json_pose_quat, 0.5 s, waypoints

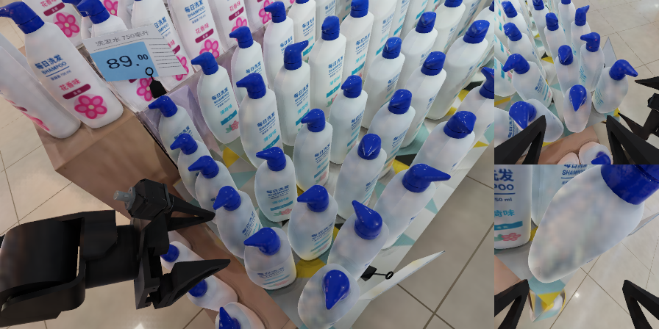R 444 -229 135, 80 0 -60, 29 -87 39, 99. L 481 -60 299, 59 -52 -61, -66 -75 0, 63. Camera 440 -205 597, 43 42 -80, 46 -86 -21
{"right": {"position": [0.444, -0.229, 0.135], "rotation": [0.114, 0.866, 0.227, 0.431], "gripper": 0.099}, "left": {"position": [0.481, -0.060, 0.299], "rotation": [0.157, 0.840, -0.315, 0.413], "gripper": 0.063}}

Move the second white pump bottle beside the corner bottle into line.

{"done": true}
